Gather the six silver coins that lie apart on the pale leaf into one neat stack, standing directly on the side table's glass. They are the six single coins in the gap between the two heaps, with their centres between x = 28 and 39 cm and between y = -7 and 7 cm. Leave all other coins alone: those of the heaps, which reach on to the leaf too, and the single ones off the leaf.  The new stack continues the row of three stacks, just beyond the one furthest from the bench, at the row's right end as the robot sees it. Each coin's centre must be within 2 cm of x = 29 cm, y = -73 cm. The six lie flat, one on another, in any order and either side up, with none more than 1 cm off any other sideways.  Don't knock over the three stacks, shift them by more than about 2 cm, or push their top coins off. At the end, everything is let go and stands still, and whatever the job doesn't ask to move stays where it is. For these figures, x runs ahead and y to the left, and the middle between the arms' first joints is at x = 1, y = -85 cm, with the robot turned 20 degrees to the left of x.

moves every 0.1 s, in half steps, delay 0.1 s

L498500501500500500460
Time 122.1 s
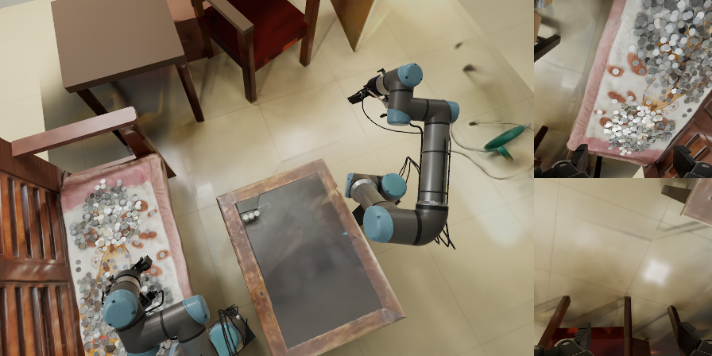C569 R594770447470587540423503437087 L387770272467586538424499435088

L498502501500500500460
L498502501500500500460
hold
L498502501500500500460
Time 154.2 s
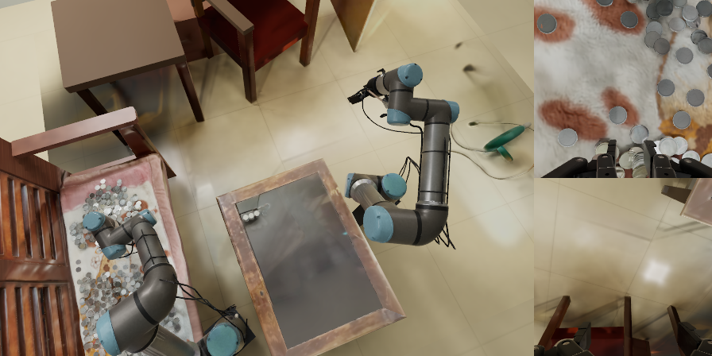C569 R594770447470587540423503437087 L336867314500600500413500451032

L432518423500474500500
L460512456501484502500
L479506477501492502500
L490504490
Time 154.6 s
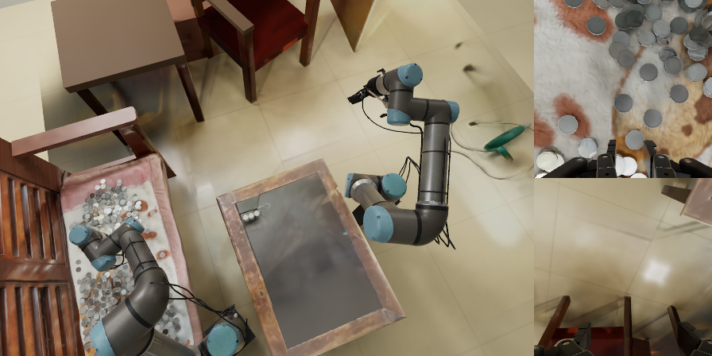C569 R594770447470587540423503437087 L326870303500600500420500440032

L496502493
L498502496
hold
hold
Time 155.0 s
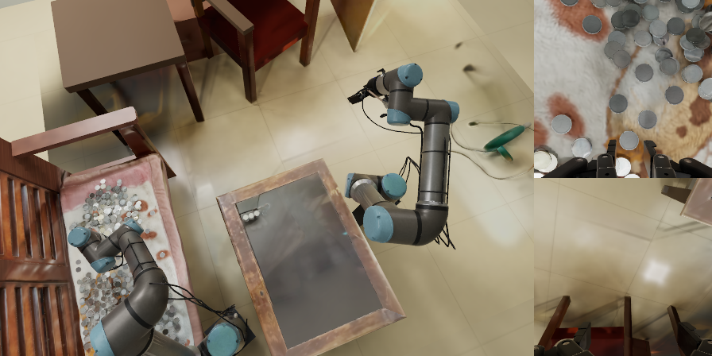C569 R594770447470587540423503437087 L325870302500600500421500439032

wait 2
L501514502498500501500
L499538503496500505500
L499550503497500506500
L499544503497500506500
L501532502
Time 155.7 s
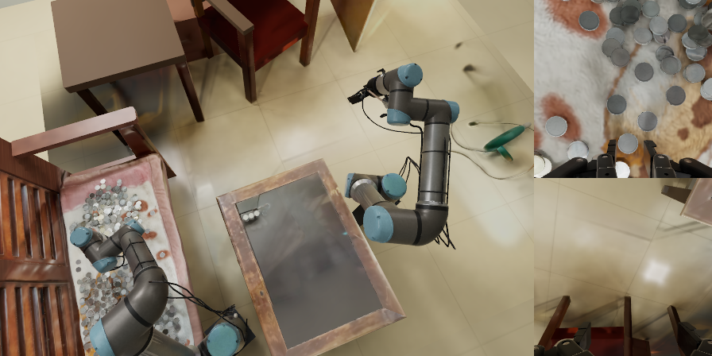C569 R594770447470587540423503437087 L325874302498600499421498439032

L501518502
L501510502
L501504502
hold
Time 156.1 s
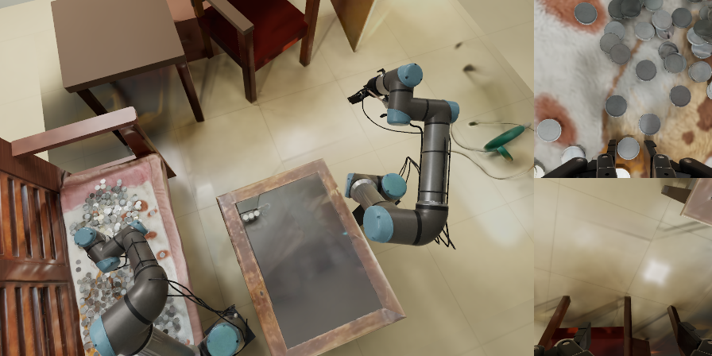C569 R594770447470587540423503437087 L325876302497600498421497439032

hold
L501502502
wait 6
L500500500
L500500500500500500468
L500500500500502500468
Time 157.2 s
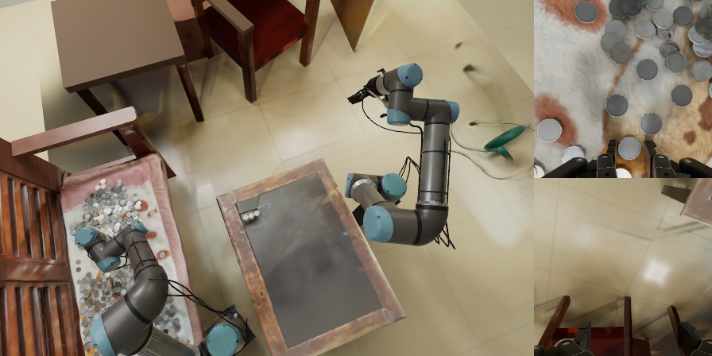C569 R594770447470587540423503437087 L325877302497600498421496439032

L500500500500502500468
hold
L501496497499500498477
L501494497499500498477
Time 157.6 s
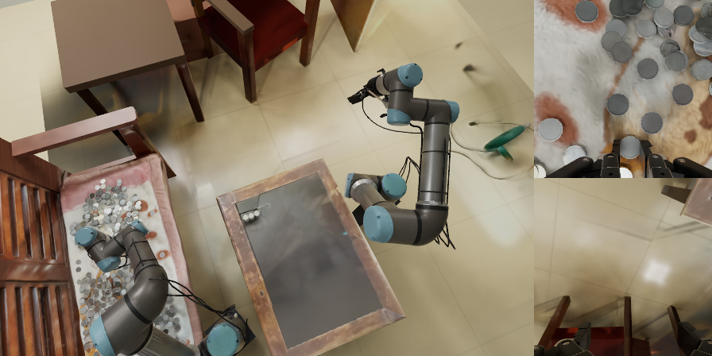C569 R594770447470587540423503437087 L325876303497600499421497439023

L501494497500500500477
L499494498
L499482498
L499470498
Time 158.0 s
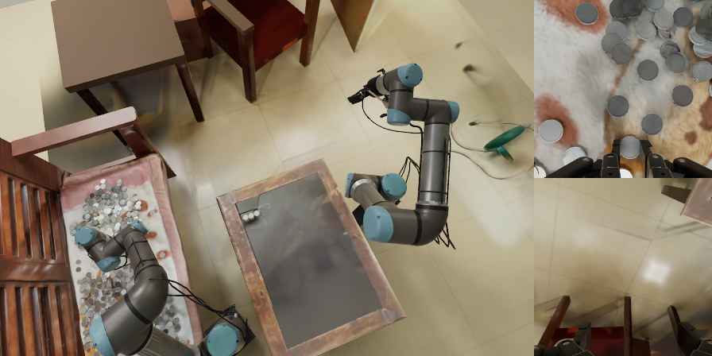C569 R594770447470587540423503437087 L325876302497600498421497439023

L499456498
L499448498
L498456501
L498466501
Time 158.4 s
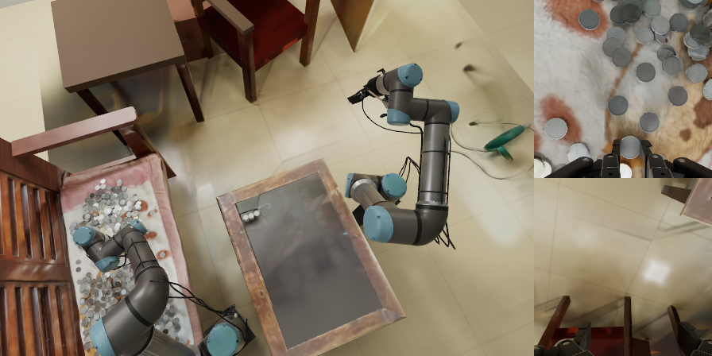C569 R594770447470587540423503437087 L325873302497600498421497439023

L498478501
L498486501
L498492501
L498494501
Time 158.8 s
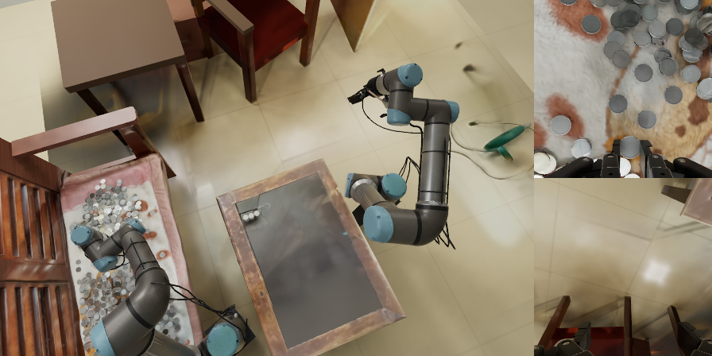C569 R594770447470587540423503437087 L325870302497600498421497439023

L498496501
hold
hold
hold
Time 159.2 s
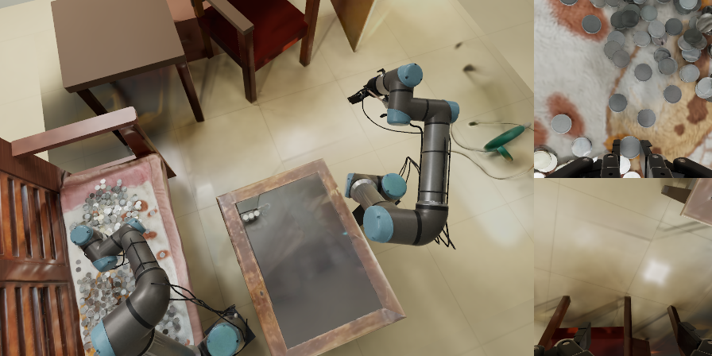C569 R594770447470587540423503437087 L325869302497600499421497439023

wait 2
L509498509499504498490
L534492538499514498490
L575482580499528498490
L630470632499548498490
L690458675499566498490
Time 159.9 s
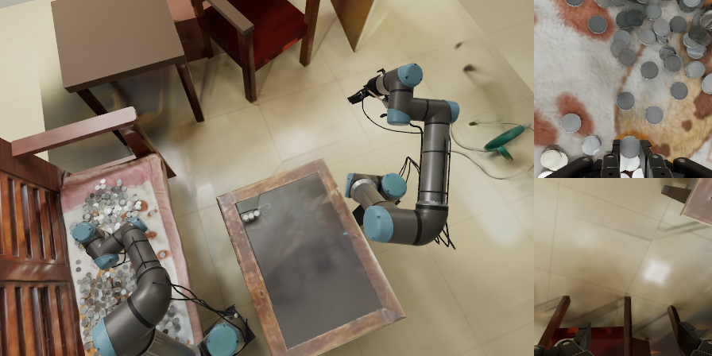C569 R594770447470587540423503437087 L329868306497600499418497443023

L665466647499558498490
L714458666499570498490
L665468620499554498490
L723458641499570498490
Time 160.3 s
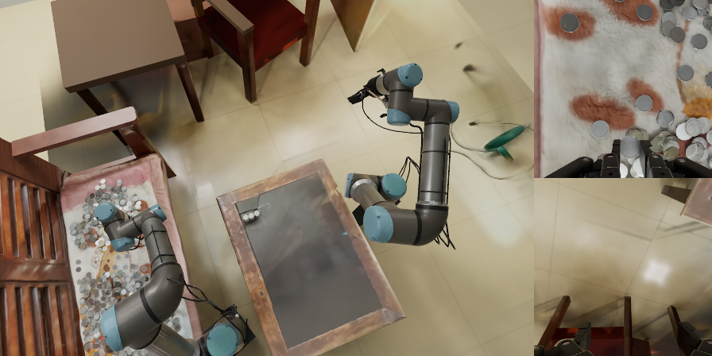C569 R594770447470587540423503437087 L352863328497600499405497469023

L677468605499554498490
L744458625499574498490
L692468592499558498490
L764458603499576498490
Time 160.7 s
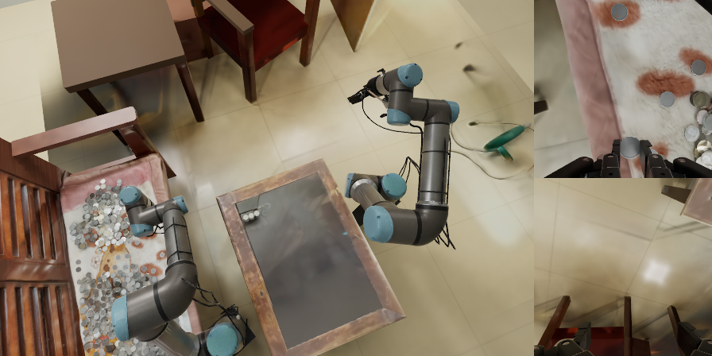C569 R594770447470587540423503437087 L377858342498600500400498495023

L708468574499560498490
L778458578499578498490
L717468553499562498490
L782458548499580498490
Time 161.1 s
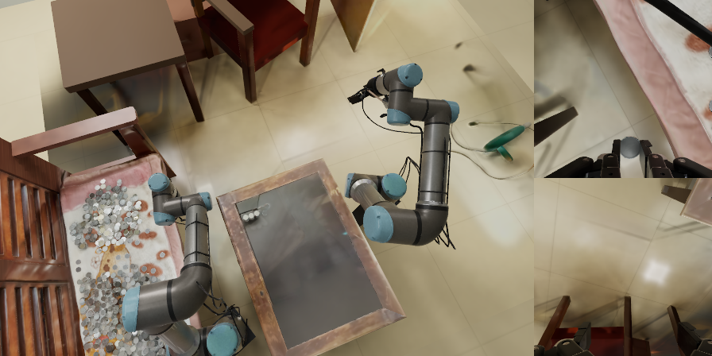C569 R594770447470587540423503437087 L405853353498600500403498523023

L718468530499562498490
L777460517499578498490
L712470506499560498490
L763462490499574498490
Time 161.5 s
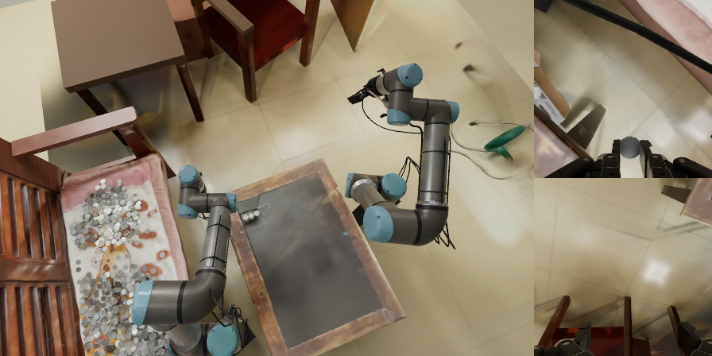C569 R594770447470587540423503437087 L435849357499600500414499550023

L699472486499558498490
L740466469499570498490
L761464448499578498490
L712472454499564498490
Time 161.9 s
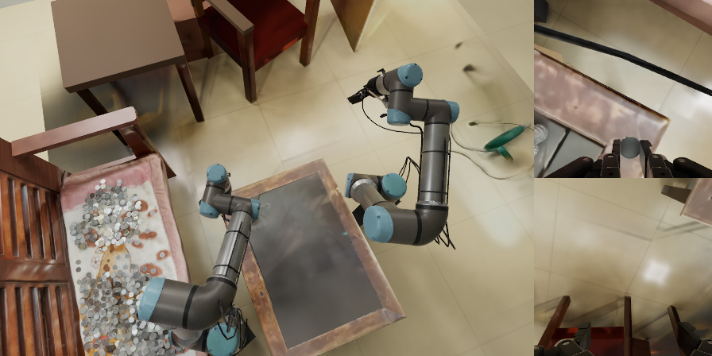C569 R594770447470587540423503437087 L458845356499600500428499569023

L717470440497568499490
L699472431498564501490
L680474430498558501490
L644480438500546500490
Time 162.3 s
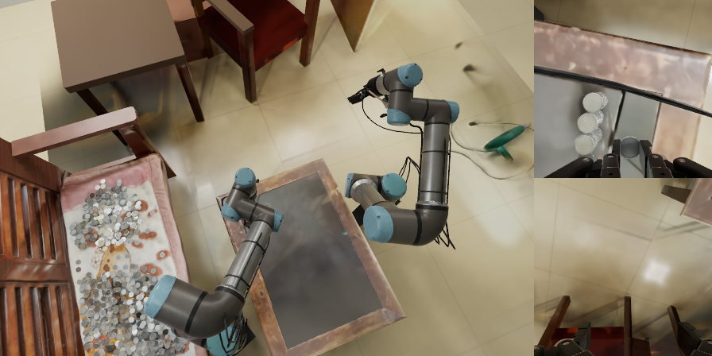C569 R594770447470587540423503437087 L488841348500600500453500588023

L596488455500532500490
L556494472500520500490
L528498485500510500490
L514500492
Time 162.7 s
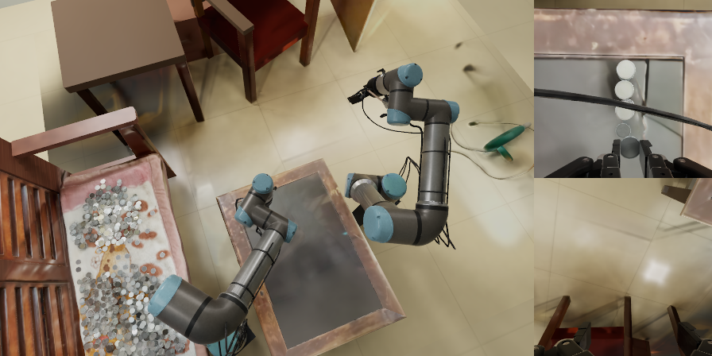C569 R594770447470587540423503437087 L499839343500600500465500593023

L506502494
L503502496
L501502497
hold
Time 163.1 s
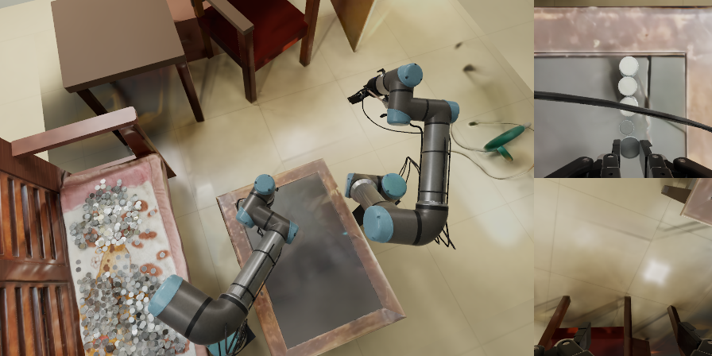C569 R594770447470587540423503437087 L500839343500600500465500594023

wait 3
L502536504
L502600504
L501632502
L500618500
L499586498
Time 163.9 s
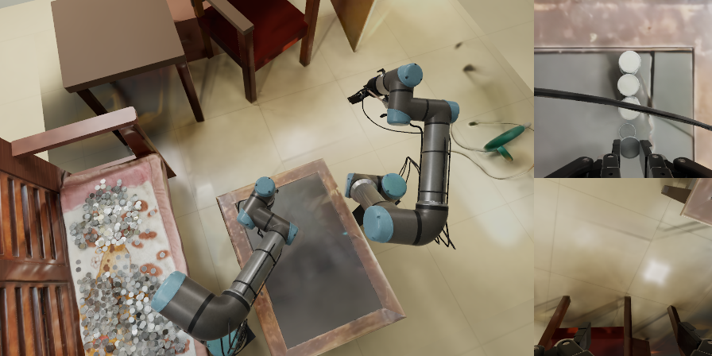C569 R594770447470587540423503437087 L500849343500600500465500594023

L499550498
L499526498
L499514498
L500506500
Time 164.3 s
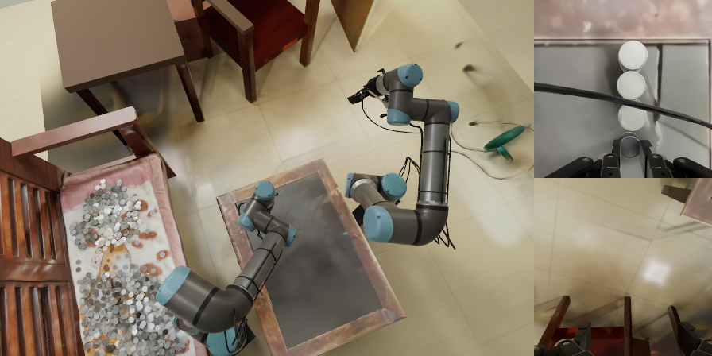C569 R594770447470587540423503437087 L500855343500600500465500594023

hold
hold
hold
hold
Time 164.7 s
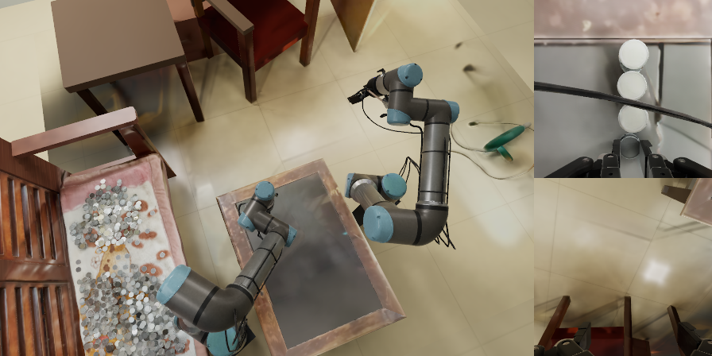C569 R594770447470587540423503437087 L500856343500600500465500594023

hold
L500502500
L500506500
L500508500
L500510500
L500510500
L499508498
L499504498500500500514
L499502498500500500509
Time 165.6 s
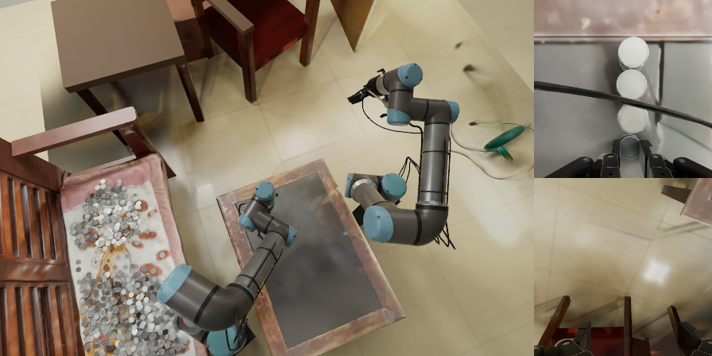C569 R594770447470587540423503437087 L500857343500600500465500594023

L499502498500500500509
L500502500500500500509
L500488500500500500509
L500476500
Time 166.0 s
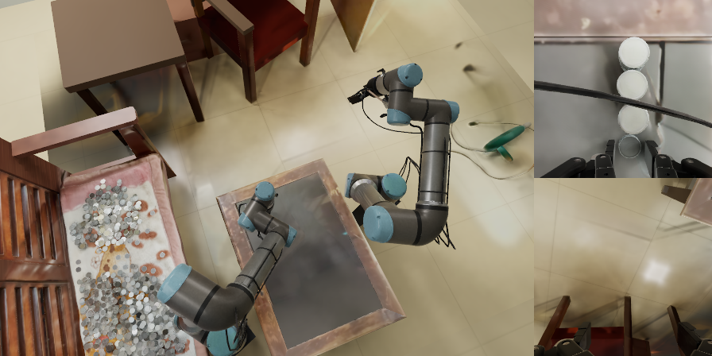C569 R594770447470587540423503437087 L500857343500600500465500594033

L500446500
L500418500
L500406500
L500402500
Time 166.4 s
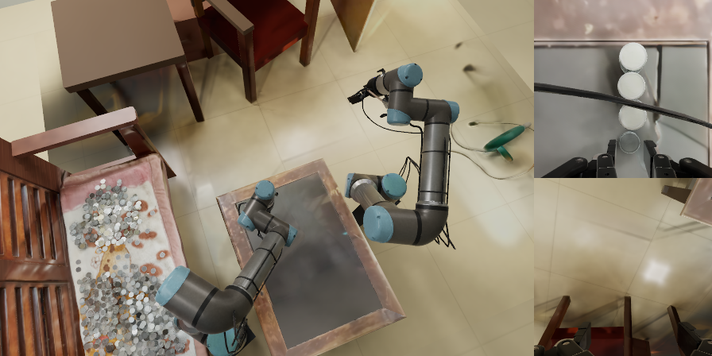C569 R594770447470587540423503437087 L500852343500600500465500594032

L500416500
L500428500
L500450500
L501466502
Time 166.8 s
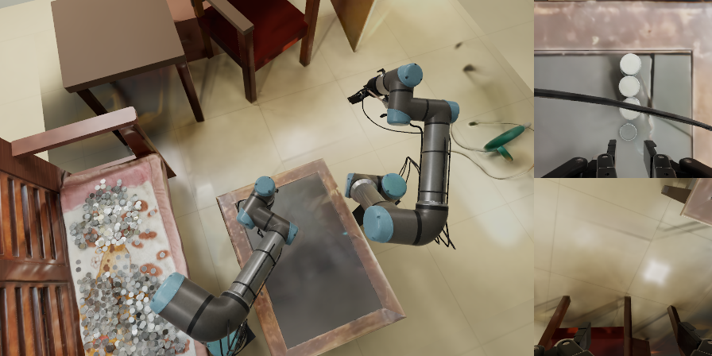C569 R594770447470587540423503437087 L500842342500600500465500594032

L501480502
L501488502
L500492500
L500494500
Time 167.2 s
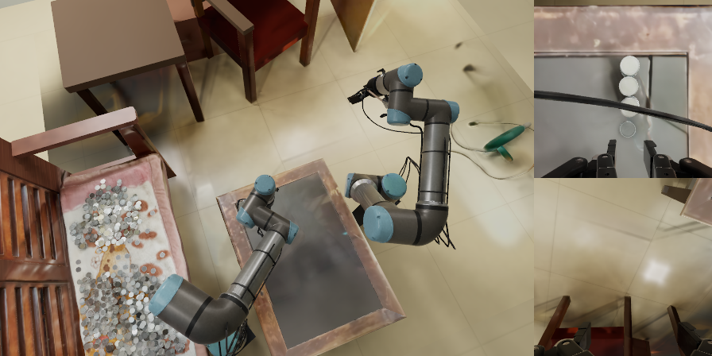C569 R594770447470587540423503437087 L500840343500600500465500594032

L500494500
hold
hold
hold
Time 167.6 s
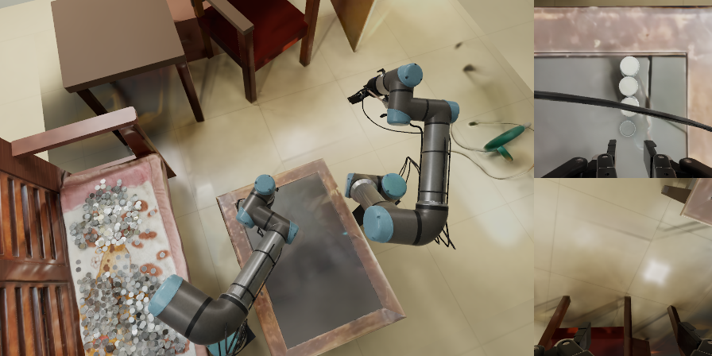C569 R594770447470587540423503437087 L500839343500600500465500594032

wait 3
L491504505
L466508514500494500500
L428514527500484500500
L378522543500474500500
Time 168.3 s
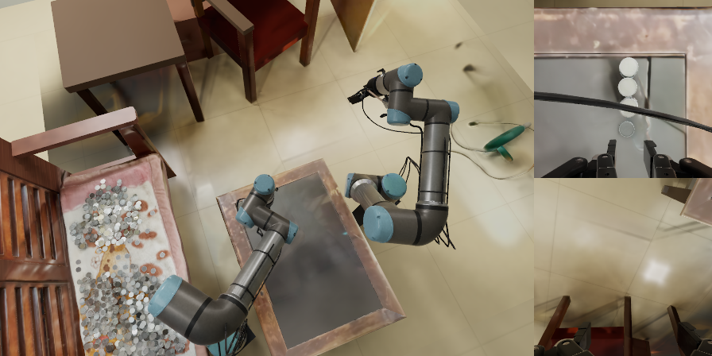C569 R594770447470587540423503437087 L498839343500600500465500594032

L325530555500462500500
L271536560500452500500
L307530547500460500500
L269536540500454500500
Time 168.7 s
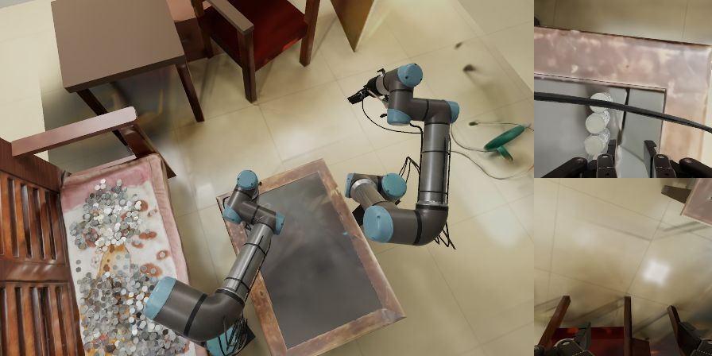C569 R594770447470587540423503437087 L480842349500600500452500588032

L229542528500446500500
L276536518500456500500
L229542503500448500500
L298532495500460500500
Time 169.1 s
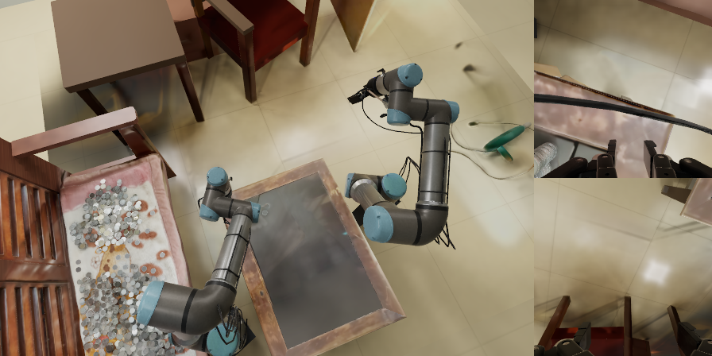C569 R594770447470587540423503437087 L448846353500600500434500575032

L246540475500450500500
L199548446499442498500
L249542451499452498500
L207550419499442498500
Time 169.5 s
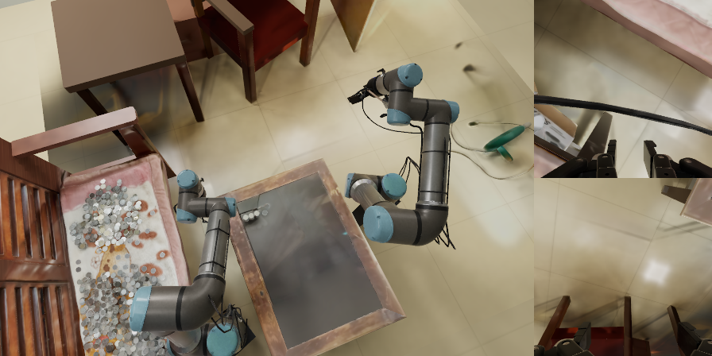C569 R594770447470587540423503437087 L417851350500600500420500560032

L284538432500458500500
L246544398500448500500
L310534416500460500500
L268542377500452500500
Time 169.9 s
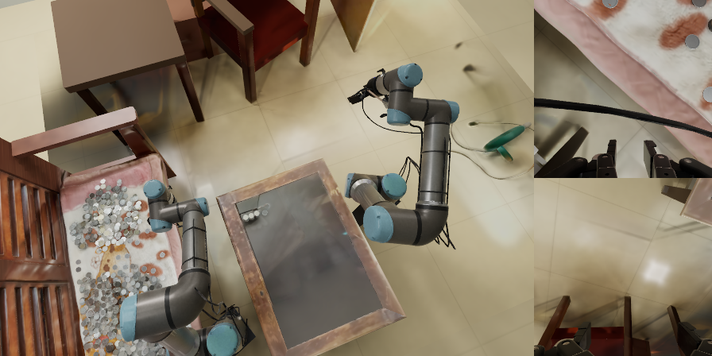C569 R594770447470587540423503437087 L392855342500600500410500545032

L324534401500462500500
L287542362500454500500
L268548327500446500500
L309540353500456500500
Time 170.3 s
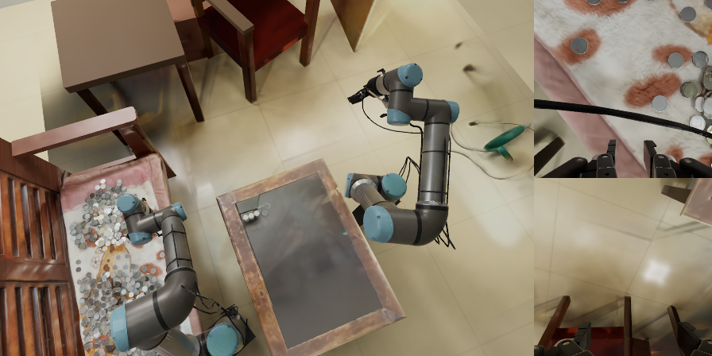C569 R594770447470587540423503437087 L364860327500600500403500525032

L302544325500452500500
L311544309500452500500
L354536347500462500500
L360536337500462500500
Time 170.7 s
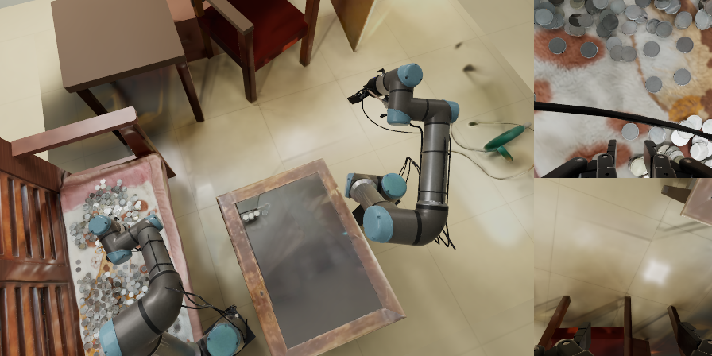C569 R594770447470587540423503437087 L340865306500600500400500505032

L379534343500464500500
L394532353500468500500
L418526381500474500500
L445518418499482498500
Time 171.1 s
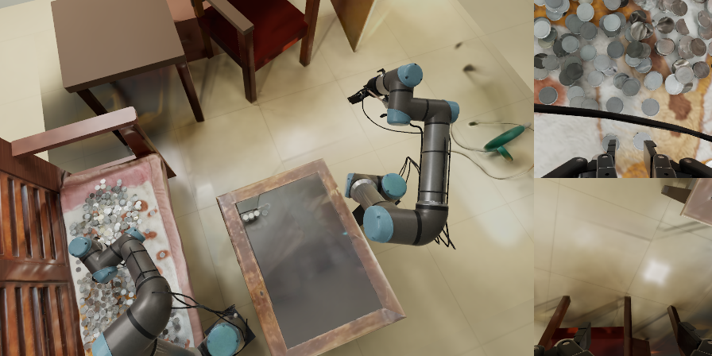C569 R594770447470587540423503437087 L327869289500600501400500491032

L468512449499490498500
L483508473
L492506486
L496504493
